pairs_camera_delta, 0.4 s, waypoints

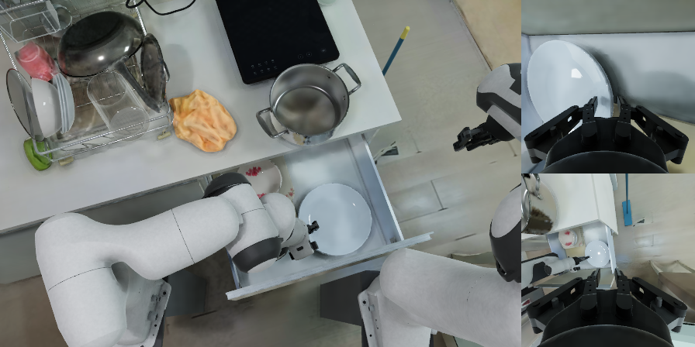R 500 -70 1038, -25 32 91, 96 -5 28, 30. L 154 209 1497, 30 16 94, -88 44 20, 42. Camera 1126, 0 -29 -96

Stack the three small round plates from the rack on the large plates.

R: position x=+0 y=+0 z=+0 rotation rx=+0.0 ry=-0.1 rz=-0.1 grip=+1 | L: position x=-17 y=-11 z=-51 rotation rx=-0.5 ry=-1.5 rz=-0.1 grip=+1
